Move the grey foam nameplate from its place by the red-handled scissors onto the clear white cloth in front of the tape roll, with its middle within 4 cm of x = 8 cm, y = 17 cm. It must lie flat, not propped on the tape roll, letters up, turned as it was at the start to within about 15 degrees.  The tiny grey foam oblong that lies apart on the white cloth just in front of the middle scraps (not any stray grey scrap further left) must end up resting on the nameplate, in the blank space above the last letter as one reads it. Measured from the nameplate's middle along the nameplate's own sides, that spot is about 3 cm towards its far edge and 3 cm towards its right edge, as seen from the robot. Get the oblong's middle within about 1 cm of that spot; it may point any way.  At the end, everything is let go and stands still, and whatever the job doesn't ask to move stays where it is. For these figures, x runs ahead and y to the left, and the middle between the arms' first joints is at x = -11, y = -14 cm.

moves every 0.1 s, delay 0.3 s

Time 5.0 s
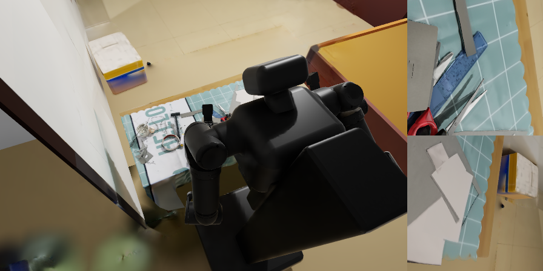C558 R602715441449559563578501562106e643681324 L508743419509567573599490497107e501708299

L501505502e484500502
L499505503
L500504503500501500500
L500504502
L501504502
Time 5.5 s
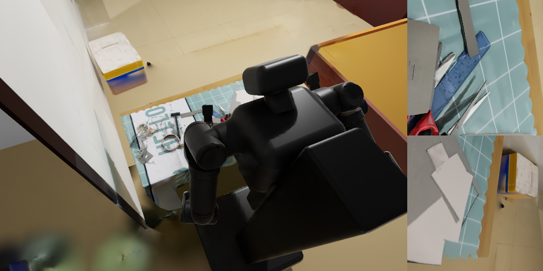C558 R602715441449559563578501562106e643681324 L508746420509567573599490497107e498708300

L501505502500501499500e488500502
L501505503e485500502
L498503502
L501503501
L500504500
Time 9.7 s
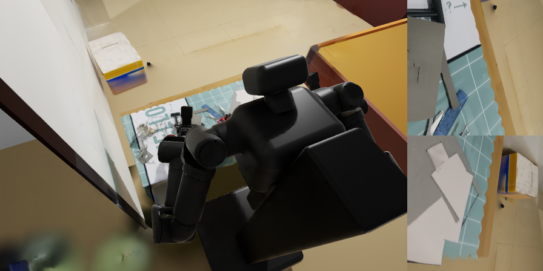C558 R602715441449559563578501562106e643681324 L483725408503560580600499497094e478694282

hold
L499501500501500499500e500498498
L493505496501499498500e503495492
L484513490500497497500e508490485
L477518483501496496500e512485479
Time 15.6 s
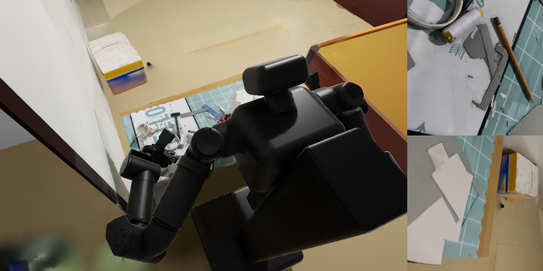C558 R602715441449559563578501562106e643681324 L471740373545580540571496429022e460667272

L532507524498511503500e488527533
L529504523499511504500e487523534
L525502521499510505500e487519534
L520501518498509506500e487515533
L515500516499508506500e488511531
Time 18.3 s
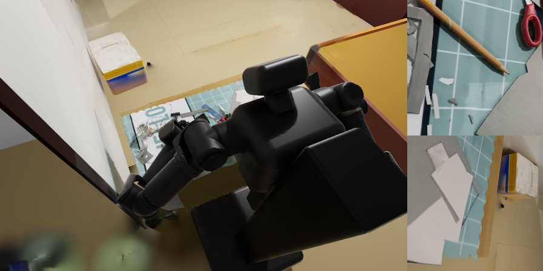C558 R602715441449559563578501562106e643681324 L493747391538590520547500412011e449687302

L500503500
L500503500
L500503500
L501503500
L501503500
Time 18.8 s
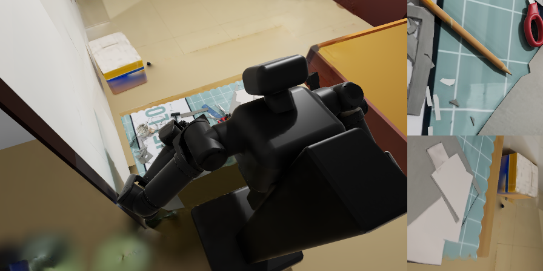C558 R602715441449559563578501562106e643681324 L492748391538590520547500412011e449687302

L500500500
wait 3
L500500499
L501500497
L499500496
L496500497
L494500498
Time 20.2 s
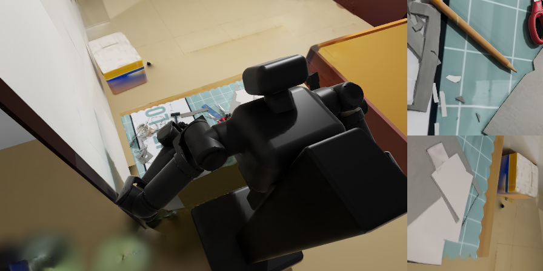C558 R602715441449559563578501562106e643681324 L491748390539590520547500411011e449686300

L499502499
L500502499
L500502499
L500502499
L500496499
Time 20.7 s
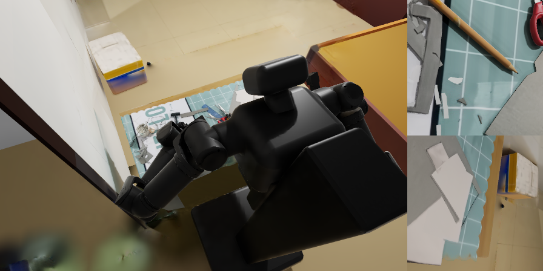C558 R602715441449559563578501562106e643681324 L491748390538590521546501411001e448685300

L500490499
L495479498
L489473497
L482473495
L480475493
L487485496
L495494500
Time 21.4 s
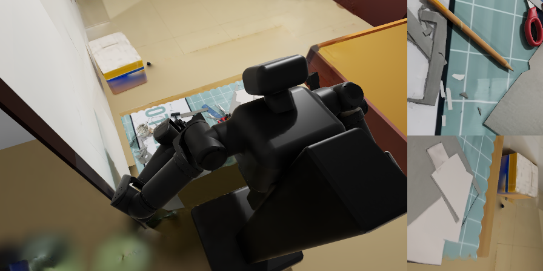C558 R602715441449559563578501562106e643681324 L487740388539590520547499412001e446681298

hold
L501498501
L501498501
L500498501
hold
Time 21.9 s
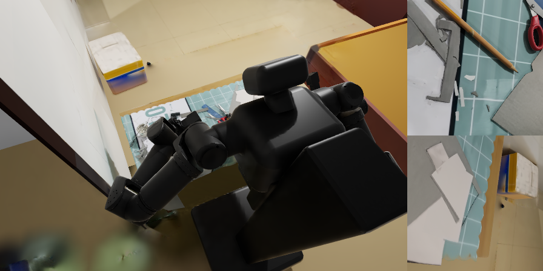C558 R602715441449559563578501562106e643681324 L484736386538590520547500412001e445678295

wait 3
L498502500e501500498
L489506498e502497494
L476511494499499499499e503494488
L465515490e504490483
L457517485e504487481
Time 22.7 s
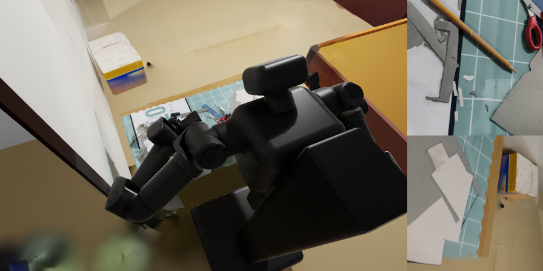C558 R602715441449559563578501562106e643681324 L483737387538590521546501411001e445676294

L453515480e504485480
L452512476e504484481
L455509476e504485484
L463506479e503487488
L477503486e502491492
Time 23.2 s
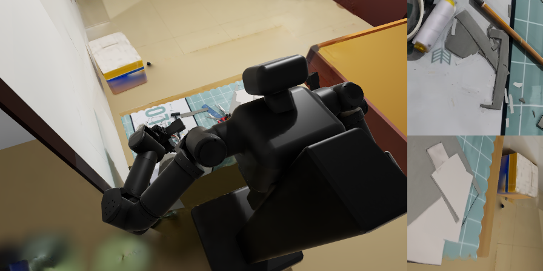C558 R602715441449559563578501562106e643681324 L463743379539590520546500411001e447671286

L490501494e501496496
L497500498
hold
hold
hold
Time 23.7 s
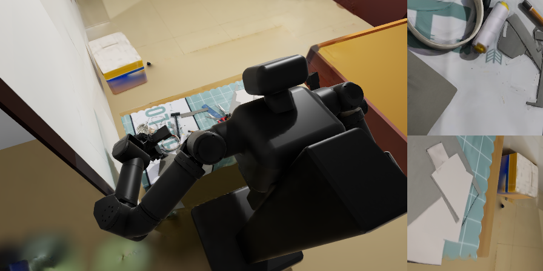C558 R602715441449559563578501562106e643681324 L454744373539590520547500411001e448667282

hold
L500506500
L500511500
L501511500
L501507500
L501503500501500500523
L500501500501500500523
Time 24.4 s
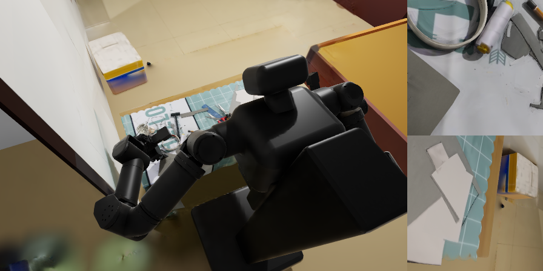C558 R602715441449559563578501562106e643681324 L454747373539590520547499412001e447668283

L499501500500500500518
L499500501500500501505
hold
hold
hold
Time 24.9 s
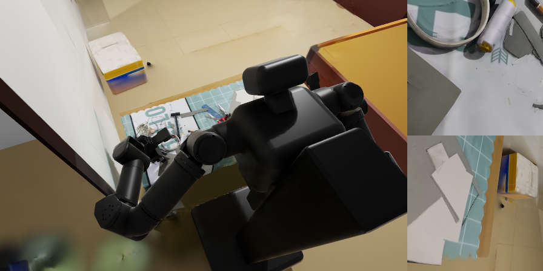C558 R602715441449559563578501562106e643681324 L454748373539590521547500412023e447668283

L500496500
L500491499
L491477496500500500512
L483466492500500500512
L480464493501499501508
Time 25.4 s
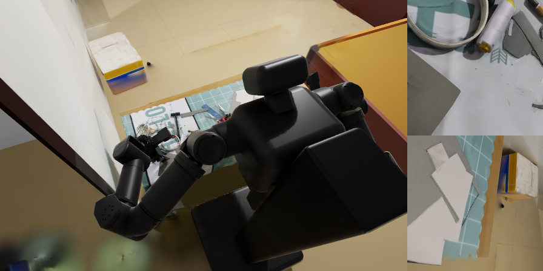C558 R602715441449559563578501562106e643681324 L454746373538590521547500412024e448667282

L483467493
L491481497
L496494500
hold
hold
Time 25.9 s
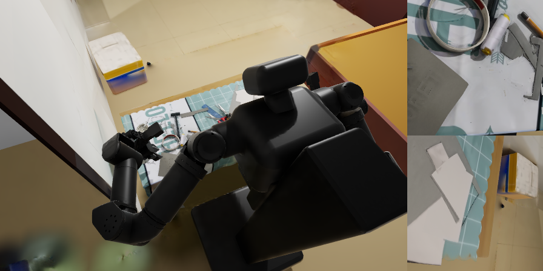C558 R602715441449559563578501562106e643681324 L447732370538590521547500412035e451666278

hold
hold
hold
hold
hold
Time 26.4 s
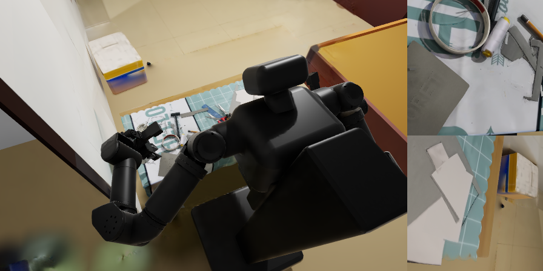C558 R602715441449559563578501562106e643681324 L447732370538590521547500412035e451666278

hold
hold
hold
hold
hold
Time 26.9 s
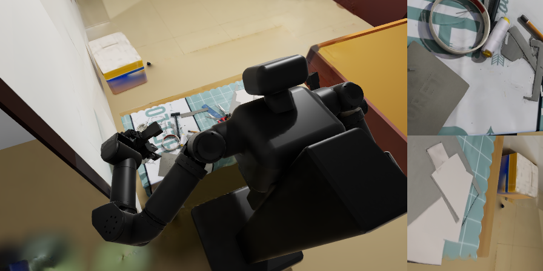C558 R602715441449559563578501562106e643681324 L447731370538590521547500412035e451666278

done
